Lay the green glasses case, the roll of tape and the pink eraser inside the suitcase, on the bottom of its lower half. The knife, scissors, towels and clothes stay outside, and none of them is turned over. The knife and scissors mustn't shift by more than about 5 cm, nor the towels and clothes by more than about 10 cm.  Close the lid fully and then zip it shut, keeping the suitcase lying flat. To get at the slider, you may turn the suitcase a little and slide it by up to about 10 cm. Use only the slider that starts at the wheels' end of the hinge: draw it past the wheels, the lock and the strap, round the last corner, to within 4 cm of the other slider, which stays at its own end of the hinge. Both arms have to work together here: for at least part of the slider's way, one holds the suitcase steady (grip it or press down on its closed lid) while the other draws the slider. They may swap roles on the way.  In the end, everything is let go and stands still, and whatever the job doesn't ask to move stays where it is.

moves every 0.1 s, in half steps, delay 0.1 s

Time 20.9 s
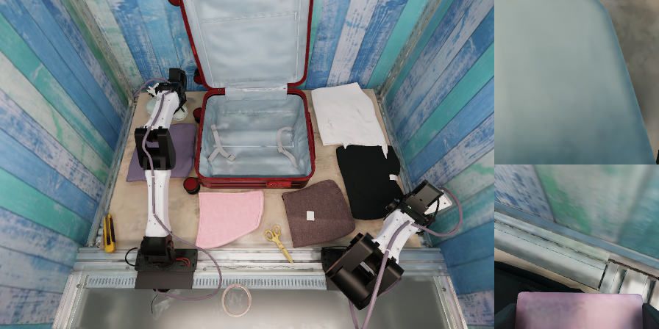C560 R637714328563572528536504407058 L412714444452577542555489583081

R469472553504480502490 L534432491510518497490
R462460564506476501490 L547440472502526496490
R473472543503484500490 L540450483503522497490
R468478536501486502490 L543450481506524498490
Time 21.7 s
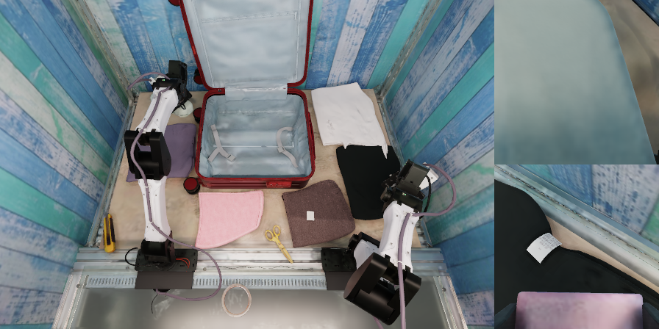C560 R625703346554570547558510419058 L424697434464578551570486571081

R462486533495488504490 L552462479509526495490
R452478546497482503490 L560466470507530497490
R468482534497488500490 L552468481509526495490
R464484532497490500490 L555466489512526496490
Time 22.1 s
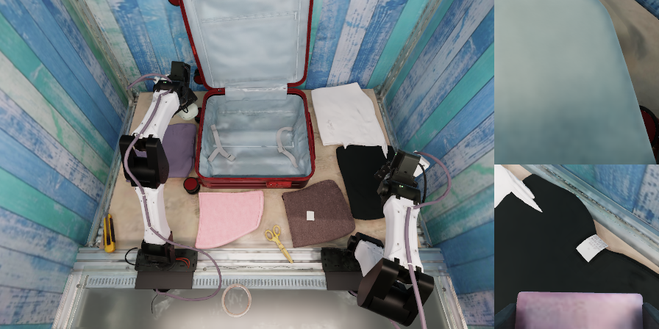C560 R618698353548569554566511426058 L432692428472579554578486561081

R458484534496488501490 L557470490515528496490
R447478543496484501490 L567476482512530496490
R465484530497490500490 L555478492512526496490
R464486529496492498490 L560476501516526495490
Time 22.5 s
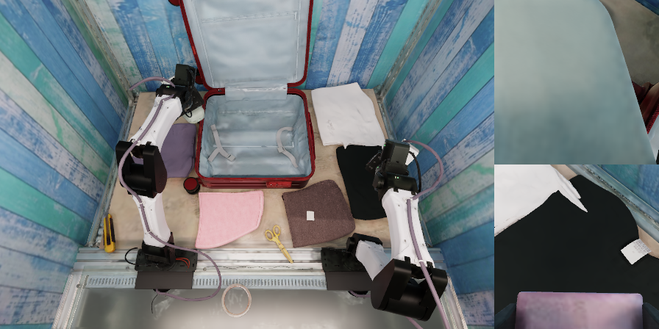C560 R609693361542569559574512433058 L440688422480578559585484550081

R458488531496490498490 L562482501516526495490
R444482542496486498490 L574488497513530494490
R463486530496492498490 L562486504513526494490
R463490530496494498490 L565488507515526493490
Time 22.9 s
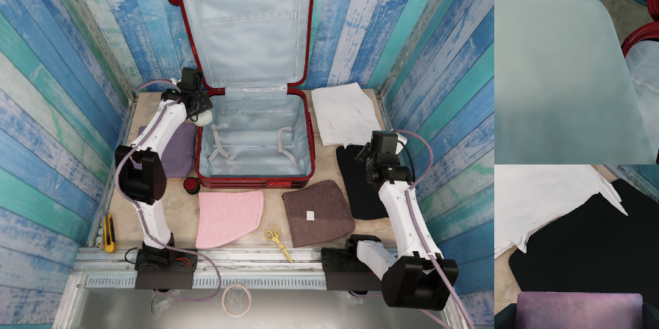C560 R600689367536569563580513441058 L450687419489577563590481538081

R455492531495492497490 L566492509515526493490
R440490540495488497490 L577496507515530493490
R460494530497492497490 L567494510515526493490
R460496530497494497490 L568498512515526493490
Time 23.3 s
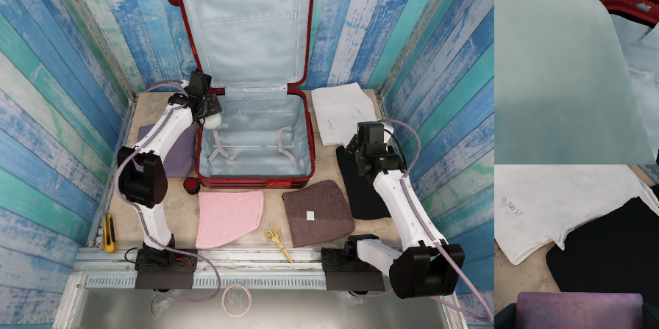C560 R591685373530569566584513448058 L459688418498576565594480526081

R453498530496494495490 L570500513516528495490
R436494541496490495490 L581504512516532495490
R455498531496494495490 L568502512515526493490
R459504528496496495490 L568508512515526493490
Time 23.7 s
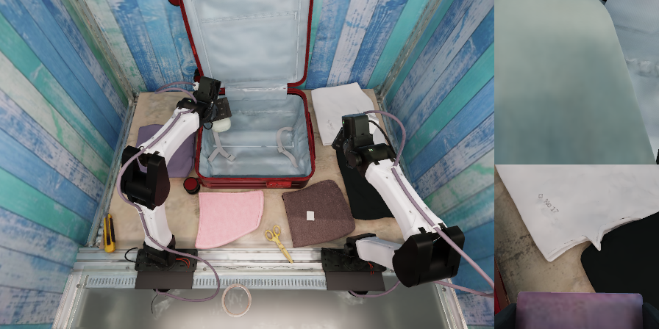C560 R580683379525568569588513455058 L469690417507575566597479513081

R454510529497496493490 L568518512513528494490
R436510539497492493490 L580528510512532496490
R454512529495494494490 L568522512511528494490
R457512532498496494490 L554538516509520495490
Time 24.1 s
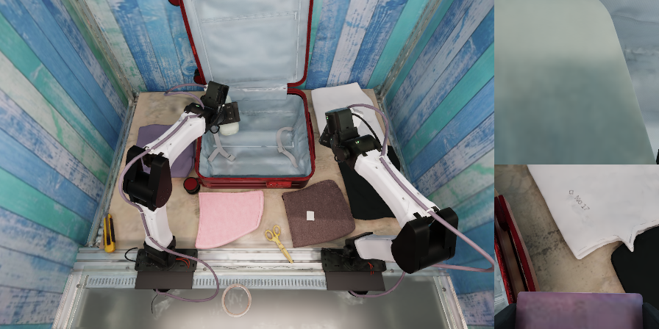C560 R570683384522569569591511461058 L479692415516573566598478500081

R451514534498496494490 L537564517507514497490
R433520541497492493490 L531584516504512499490
R449520533498496494490 L528576519503510497490
R455526534499498493490 L525576521505508496490
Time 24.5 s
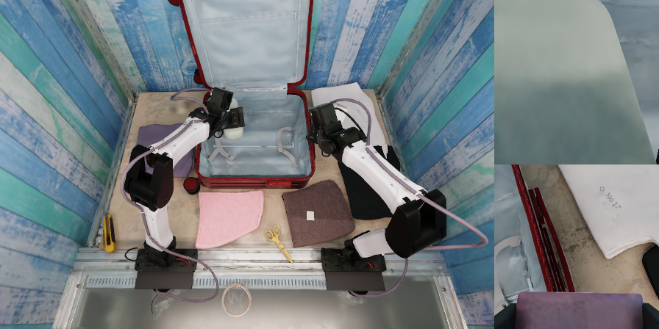C560 R560684388518570569594509466058 L482698414520572566597478494081

R452528536499498493490 L520578522506506495490
R435534547499496493490 L518592519505506496490
R450530540501496494490 L518580519505506496490
R456536538501498494490 L517572517505506496490
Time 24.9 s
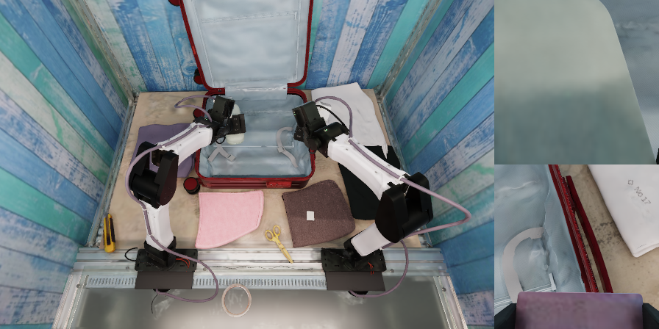C560 R551688393517571568595506470058 L483707415521572566597478493081

R457542539501498494490 L516562520506504495490
R444550548501498494490 L516562520506504495490
R455546539 L515560516503504495490
R464552539501500494490 L513566513503504495490
